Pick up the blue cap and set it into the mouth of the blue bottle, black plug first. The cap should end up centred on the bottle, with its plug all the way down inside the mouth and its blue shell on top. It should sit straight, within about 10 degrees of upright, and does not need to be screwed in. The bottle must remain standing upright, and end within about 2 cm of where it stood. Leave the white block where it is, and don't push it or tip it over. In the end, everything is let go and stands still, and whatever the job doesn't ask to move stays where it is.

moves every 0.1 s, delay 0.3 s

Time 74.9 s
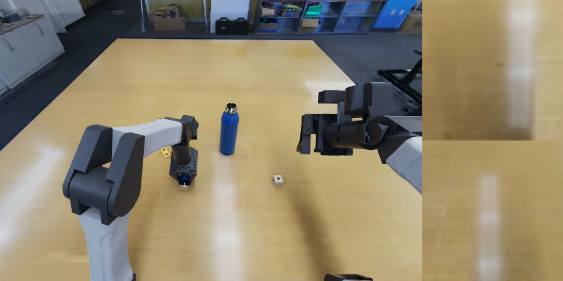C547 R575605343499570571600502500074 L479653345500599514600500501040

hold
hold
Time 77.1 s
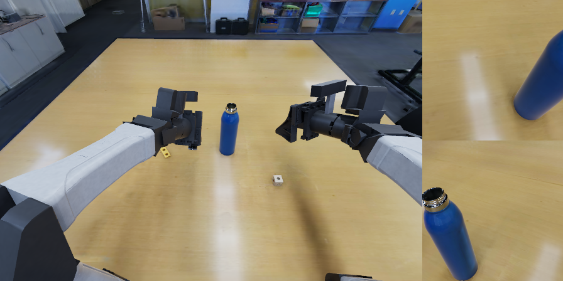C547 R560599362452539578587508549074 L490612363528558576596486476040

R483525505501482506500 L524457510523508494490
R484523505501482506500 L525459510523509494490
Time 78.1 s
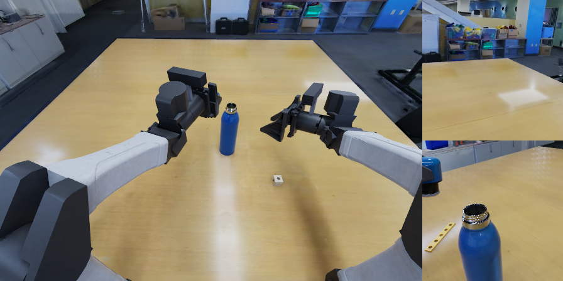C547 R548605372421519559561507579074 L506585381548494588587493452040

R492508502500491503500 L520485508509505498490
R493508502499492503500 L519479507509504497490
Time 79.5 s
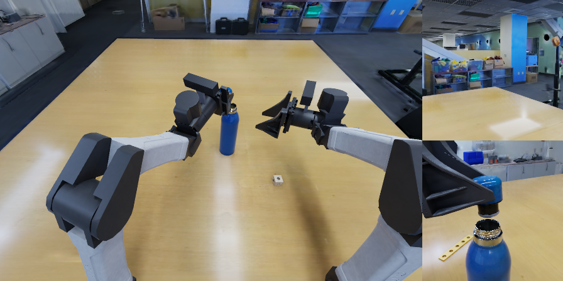C547 R544604376411508545545500589074 L516586391554476581583500445040

R498509499497498501500 L509479499505502498490
R498507499 L507482498504501498490
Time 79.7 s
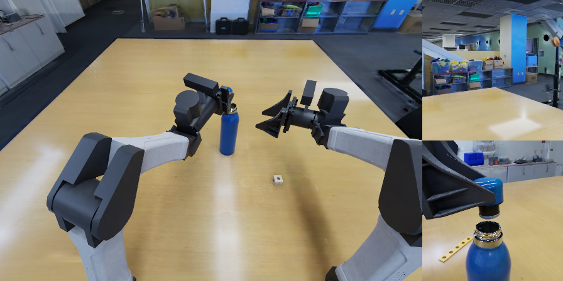C547 R543604376411507544544499590074 L516586391554476581583500445040

R499503499 L505489498
L502495499
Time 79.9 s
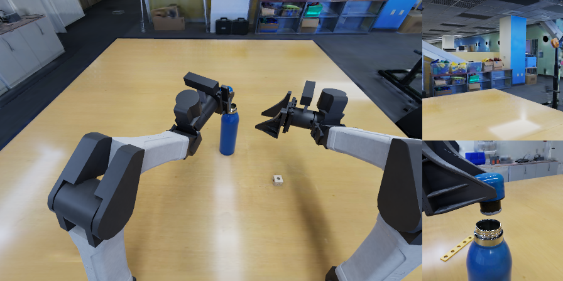C547 R543605376410508543544501590074 L517584391554475580583500444040

L500497500
L499497500
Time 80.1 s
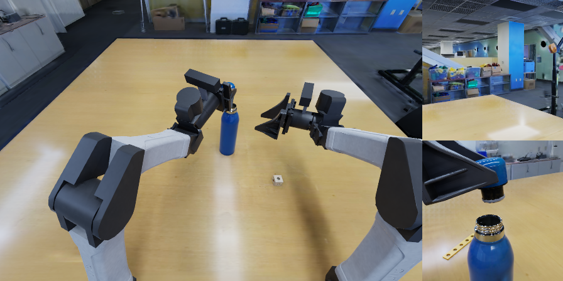C547 R543606376410508543543503590074 L518582391554472579583501444040

L499498500
hold
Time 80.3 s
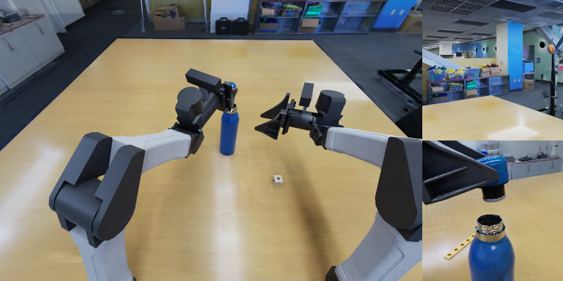C547 R543606376410508542543503590074 L519581391555472579582501443040

hold
L502500498
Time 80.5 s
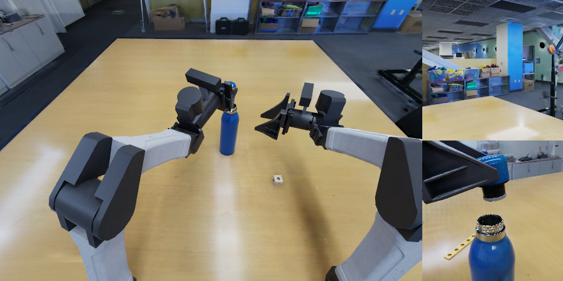C547 R543606376410508542543503590074 L519581391555472579582501443040

L505501495
L506504494
L505507495
L501510497
L499515498
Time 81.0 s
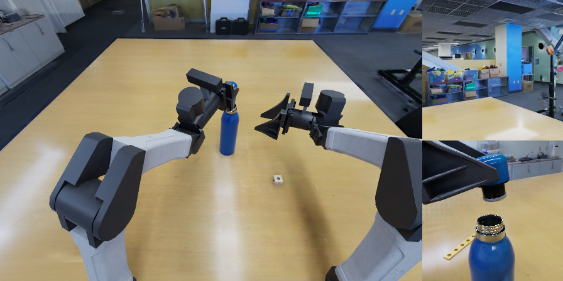C547 R543606376410508542543503590074 L520580390555471578582501443040

L499519498497499501490
L499523498496499501490
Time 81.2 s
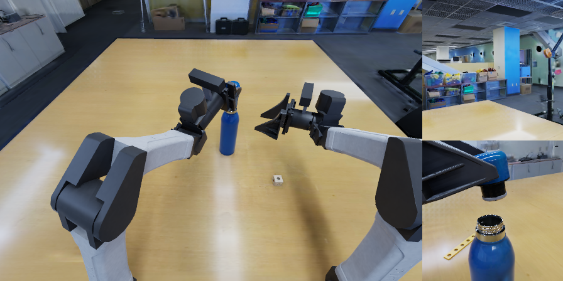C547 R543606376410508542543503590074 L522579389556470577581502442040

L499525499495499502490
L498527500495499502490
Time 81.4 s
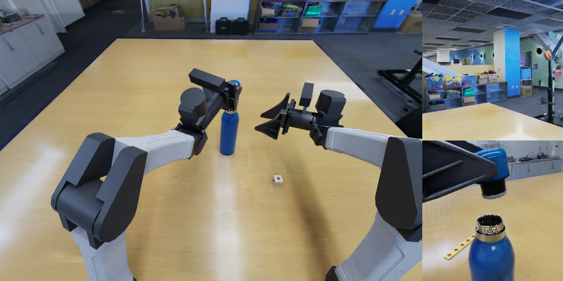C547 R543606376410508542543503590074 L522578389555468577582502442040

L498526500495499502490
L498527500494499502490
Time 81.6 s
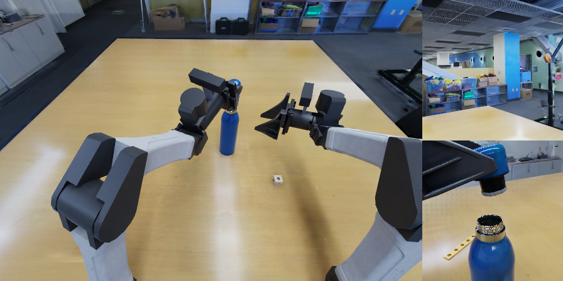C547 R543606376410508542543503590074 L522578389555467577582502442040

L498527501494499503490
L498527500494499503490
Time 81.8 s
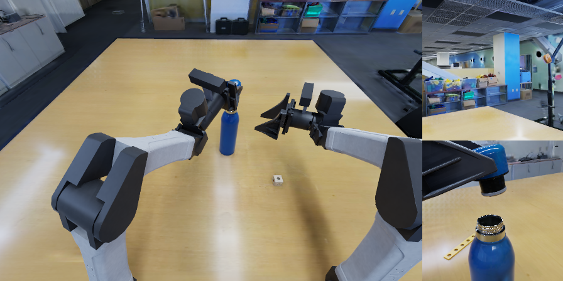C547 R543606376410508542543503590074 L522578389555466576581502442040

L499522501495499502490
L499514501497499501490
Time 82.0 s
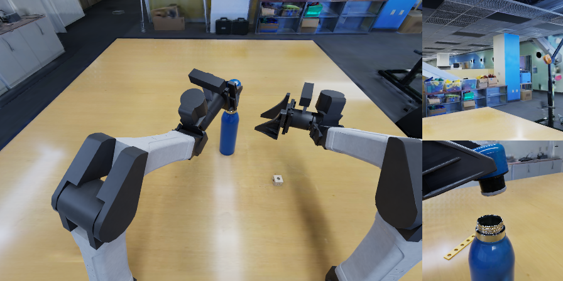C547 R543606376410508542543503590074 L522578389555467576582502442040

L499506501
hold
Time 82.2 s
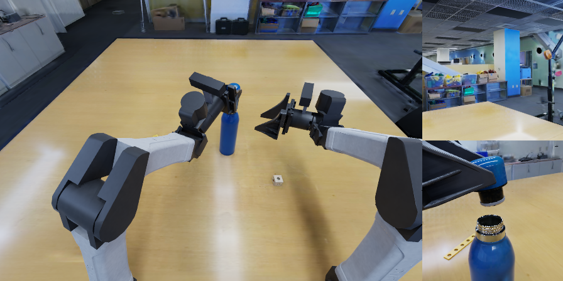C547 R543606376410508542543503590074 L522582388555469577582502442040

hold
hold
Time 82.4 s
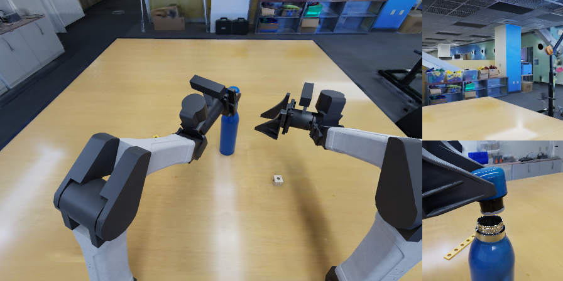C547 R543606376410508542543503590074 L522584389555471578582501443040

L500502499
L500504499
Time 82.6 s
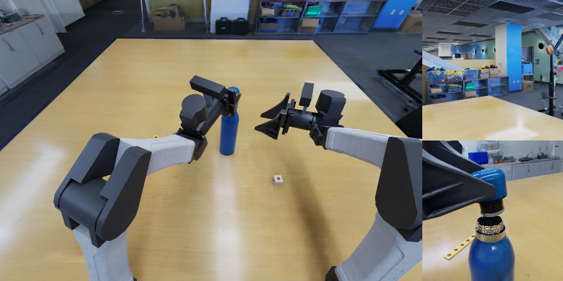C547 R543606376410508542543503590074 L522584389555471578582501443040

L500505499
L500504500
L501505500
L501506500
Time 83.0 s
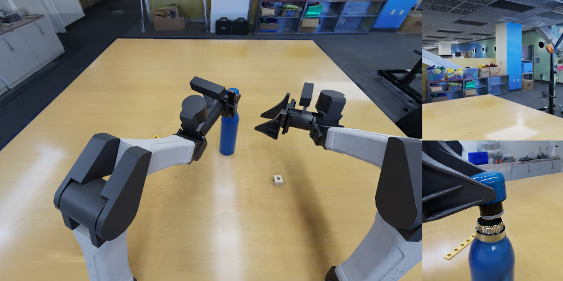C547 R543606376410508542543503590074 L522585389555472579582501443040

L500507500
L500507499
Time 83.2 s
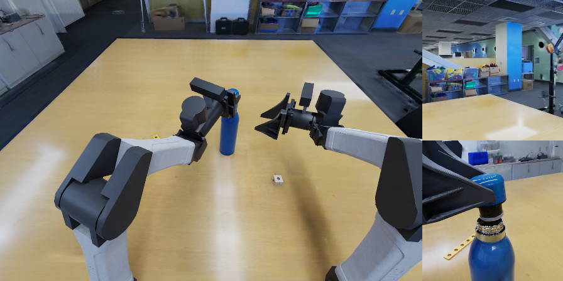C547 R543606376410508542542503590074 L522586389555472579582501443040

L499506498
L499507497
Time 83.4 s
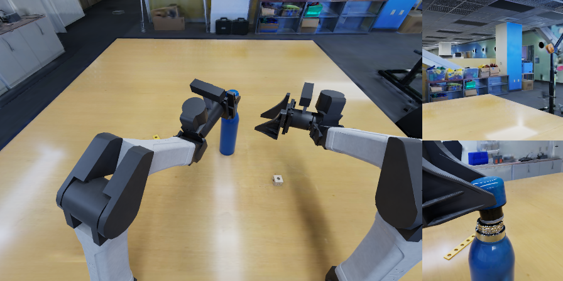C547 R543606376410508542542503590074 L522587389555472579582501443040

L499508497
L499506497
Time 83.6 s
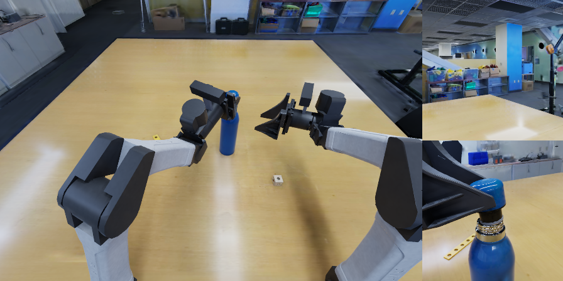C547 R543606376410508542542503590074 L522587388555471579582501443040

L500505499498500501490
L501506501495500503490
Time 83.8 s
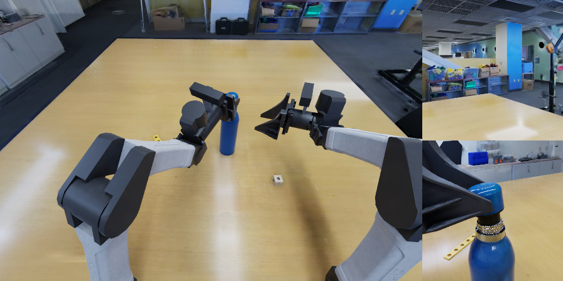C547 R543606376410508542542503590074 L521589388555472579582501443040

L502506502494500504490
L501499503495500503490
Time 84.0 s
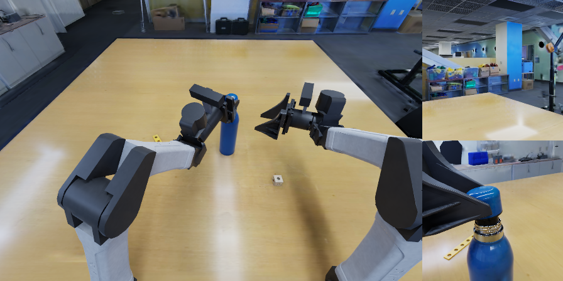C547 R543606376410508542542503590074 L521590387555472579582501443040

L501489502
L502483503501500500490
